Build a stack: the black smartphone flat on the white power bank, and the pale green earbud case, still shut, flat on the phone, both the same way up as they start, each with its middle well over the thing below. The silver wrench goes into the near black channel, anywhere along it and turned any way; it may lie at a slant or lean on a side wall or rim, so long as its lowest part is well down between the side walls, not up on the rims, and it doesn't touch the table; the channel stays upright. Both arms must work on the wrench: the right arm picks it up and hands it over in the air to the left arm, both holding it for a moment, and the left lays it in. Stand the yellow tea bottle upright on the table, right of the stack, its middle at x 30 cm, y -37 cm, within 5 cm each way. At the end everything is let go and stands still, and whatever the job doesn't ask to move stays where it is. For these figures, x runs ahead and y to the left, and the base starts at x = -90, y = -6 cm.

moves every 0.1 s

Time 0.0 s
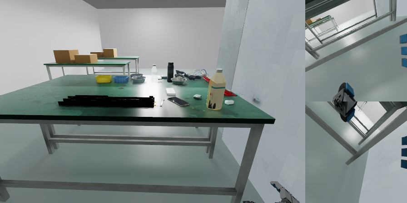C521 R621668364484571568402496481142e621638261 L390696333469539587595508530144e379645246 E500521

R500493500e500493500 L500493500e500493500 B500500499
R500486500e500486500 L500486500e500486500
R500482500e500482500 L500482500e500482500
R500482500e500482500 L500482500e500482500
R500482500e500482500 L500482500e500482500
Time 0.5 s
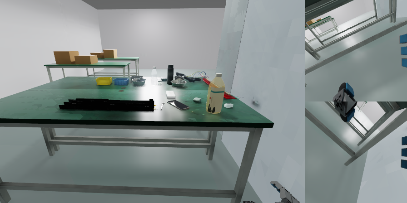C520 R616665367484571568402496481142e617636264 L386694335469539587595508530144e374643249 E500521

R500482500e500482500 L500482500e500482500
R500483500e500482500 L500483500e500482500
R500483500e500482500 L500483500e500482500
R500482500e500482500 L500482500e500482500
R500482500e500482500 L500482500e500482500
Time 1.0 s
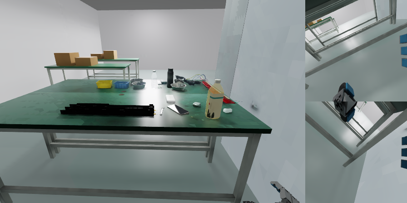C521 R619663361485571568402496482142e619634257 L388692331470539587595508529144e376640244 E500521

R500482500e500482500 L500482500e500482500
R500482500e500483500 L500482500e500483500
R500482500e500483500 L500482500e500483500
R500482500e500482500 L500482500e500482500
R500482500e500482500 L500482500e500482500
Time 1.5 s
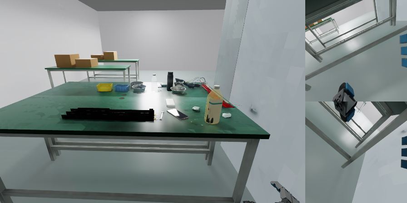C520 R619667364484571568402496481142e620639261 L389696332469539587595508530144e377645246 E500521

R500482500e500482500 L500482500e500482500
R500483500e500482500 L500482500e500482500
R500483500e500482500 L500482500e500482500
R499482500e500482500 L500482500e500482500
R499482500e500482500 L500483500e500482500
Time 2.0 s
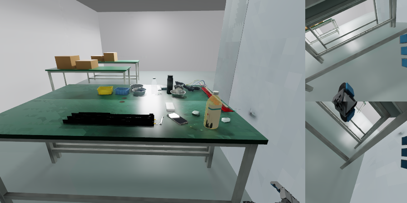C521 R618668362484571568402496482142e618639259 L388697331470539587595508529144e375646245 E500521

R500482500e500482500 L500483500e500482500
R500482500e500482500 L500482500e500482500
R500482500e500482500 L500482500e500482500
R500482500e500482500 L500482500e500482500
R500482500e500482500 L500482500e500482500
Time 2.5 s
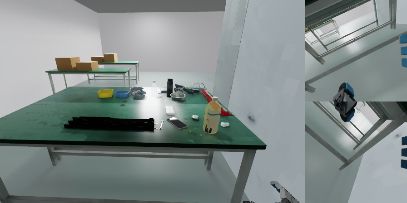C521 R621667366485571568402496482142e621638262 L391695336470539587595508529144e378644249 E500521

R500482500e500483500 L500482500e500482500
R500482500e500483500 L500482500e500482500
R500482500e500482500 L500482500e500482500
R500482500e500482500 L500482500e500482500
R500482500e500482500 L500482500e500482500
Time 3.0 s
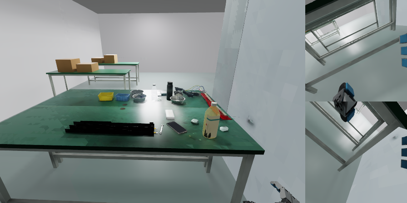C521 R621666365484571568402496481142e623637261 L391695331469539587595508530144e380644245 E500521

R500482500e500482500 L500483500e500482500
R500482500e500482500 L500483500e500482500
R500482500e500483500 L500482500e500483500
R500483500e500483500 L500482500e500483500
R500483500e500482500 L500482500e500482500
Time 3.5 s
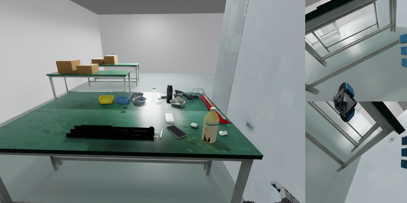C521 R620667362484571568402496481142e620639259 L389696331470539587595508529144e377645244 E500521

R500482500e500482500 L500482500e500482500
R500482500e500482500 L500482500e500482500
R500482500e500482500 L500482500e500482500
R500482500e500482500 L500482500e500482500
R500482500e500482500 L500482500e500482500
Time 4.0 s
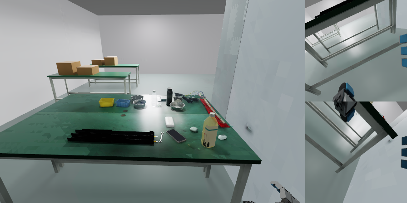C520 R619667365484571568402496482142e619638262 L389696334470539587595508529144e377645248 E500521

R500482500e500482500 L500482500e500482500
R500485500e500485500 L500485500e500485500
R500492500e500492500 L500492500e500492500
Re498496500 Le500496500
Re499498500 Le500498500
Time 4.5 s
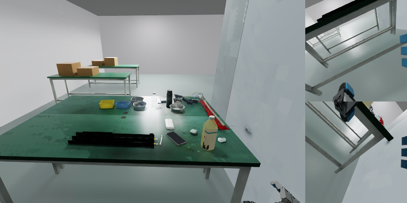C521 R621668364485571568402496482142e621639261 L390696334470539587595508529144e378645247 E498523

Re500500500 Le500500500
Re500500500 Le500500500
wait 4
E371631
E371631
E413589
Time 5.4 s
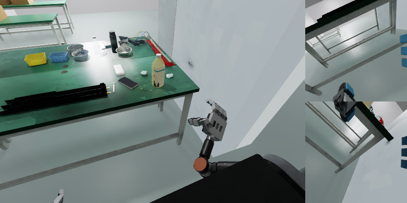C543 R567669393461571558415496448142e604640296 L363697282441539571579508561144e382646197 E479542

E475525
hold
hold
R494497499499498499500 L502495505498499498460
R488495498497496498500 L504491510497497495460
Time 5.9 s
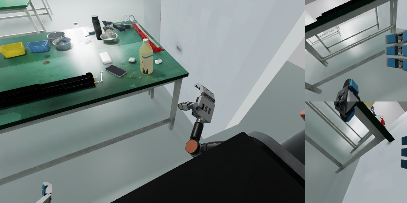C547 R551666397456573553421496439142e599638305 L360695270435542563572508569097e385644190 E474547

R475489495494492496500 L509480522494495491460
R464485493492489494500 L514472532490493486460
R453480492491485492500 L517463544487492483491
R445476490490482489500 L519458549485492481482
R442474489490480488500 L520454552484492480494
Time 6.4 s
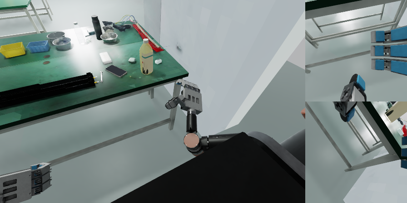C547 R528658392460588527439497421142e602635311 L369679290446575538563506578029e381635216 E474547

R441475489490480487500 L521455552483492480505
R442476490491479485500 L521454551483491482500
R440476489492478484500 L522454550482489483500
R440476489493477483500 L523454549481487484500
R439475489494476482500 L524453548481485486500
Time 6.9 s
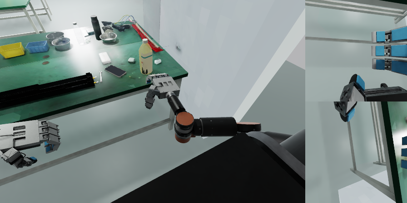C547 R496647386488599499475496403142e591627324 L381656315472596496547518587032e376607245 E474547

R439476489496475480500 L526453546482481488500
R439477489497473480500 L527453544482478488500
R447480490499476482500 L527454543482475489500
R455482492501479485500 L528453542482473490500
R469488495501486490500 L528456540484472490500
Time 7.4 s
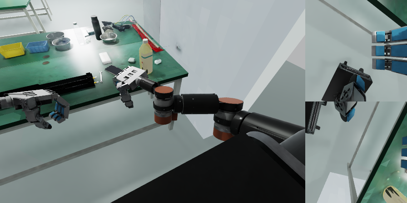C547 R469639380523597498517494402142e571609335 L395632338506589455510544589032e376581256 E474547

R482491497501492494500 L527457538485471490500e520482508
R492496498501496497500 L524464533488474491500
R498498500e496504495 L521468530490477491500
Re497506494 L514479520493485494500e506484503
L508485512497492497500
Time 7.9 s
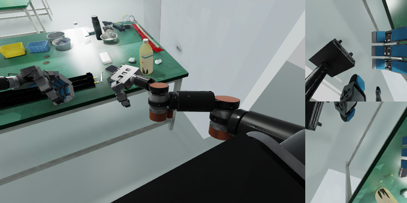C547 R466637380527596501522495403142e567606335 L406616353540576448484562577032e384573259 E474547

L504493505499496498500
L501498501
hold
hold
B505502499
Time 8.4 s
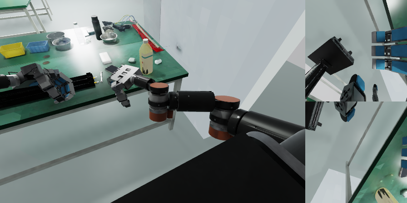C547 R466637380527596501522495403142e566606335 L407615354542575449483562577032e384573260 E474547

B509504498
B513506497
B517508497
B518509496
B519510496
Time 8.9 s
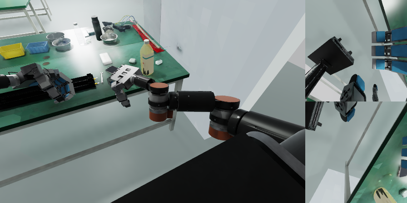C547 R464631383527596501522495403142e565600338 L405609358542575448483562577032e382566264 E474547

B519510496
B519510496
B518510496
B518510497
B518510497
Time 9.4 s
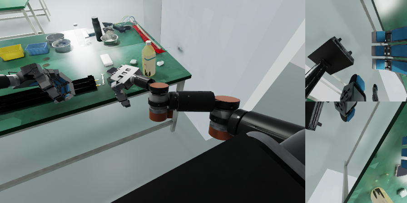C547 R466629383527596501522495403142e567599338 L406607357542575449483562577032e384565263 E474547

B518510496
B519510496
B519510496
B519509496
B519509496
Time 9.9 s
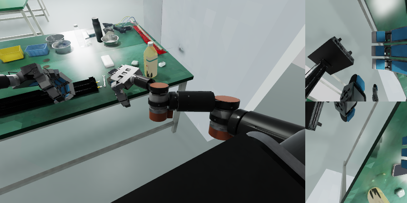C547 R469632384527596501521495402142e569601338 L409610359542575448484562577032e386568264 E474547

B518509496
B518510496
B518510496
B518510496
B519510497
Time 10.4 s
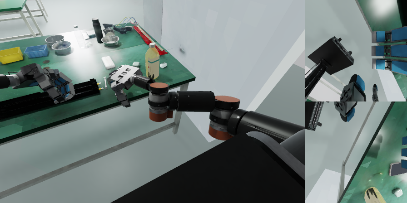C547 R465632385527596501523495403142e565601340 L405610359542575449483562577032e383567265 E474547

B519510496
B519510496
B519510497
B519510496
B518510496
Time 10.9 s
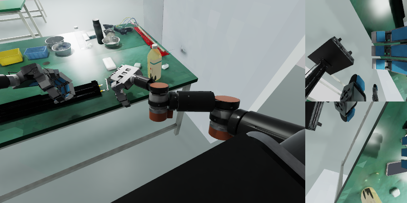C547 R468633382527596501523495403142e569602338 L409610356542575449483562576032e387568261 E474547

B518510496
B518510496
B518510496
B519510496
B519509497
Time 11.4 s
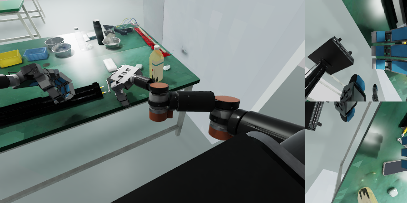C547 R467633382527596501522495403142e568602336 L408611357542575448483562577032e385568262 E474547

B519509497
B519509497
B518510496
B518510496
B518510496
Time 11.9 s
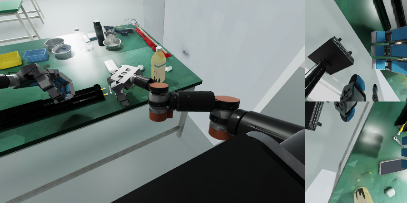C547 R467633383527596500521495402142e566602337 L407611359541575448484562577032e383569264 E474547

B518510496
B519510496
B519510496
B519510496
B519510496
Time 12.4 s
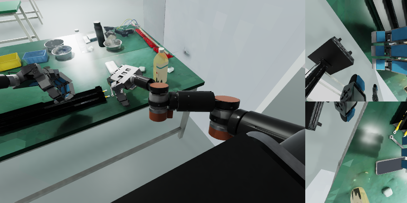C547 R461632387527596501522495403142e562602342 L402610362542575449483562577032e379568267 E474547

B518510496
B518510496
B518510497
B518510497
B519510496
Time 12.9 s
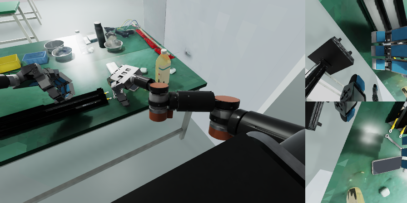C547 R465634386527596501522495403142e566603341 L406612361542575449483562577032e383569266 E474547

B519510496
B519509496
B519509496
B518509496
B518510496
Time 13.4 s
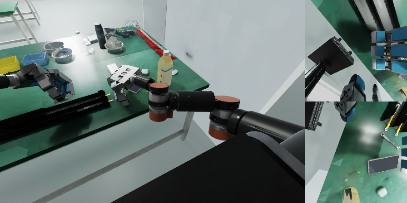C547 R468628383527596501523495403142e568597339 L408606358542575449483562577032e386564263 E474547

B518510496
B518510497
B519510497
B519510496
B519510496
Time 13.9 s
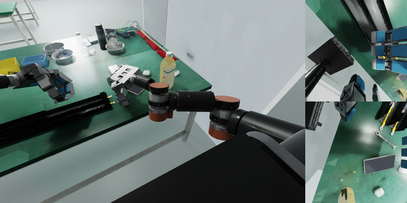C547 R461633383527596501522495403142e561602338 L401611358542575449483562577032e379569263 E474547

B518510496
B518510496
B514508497
B509505498
B505503499
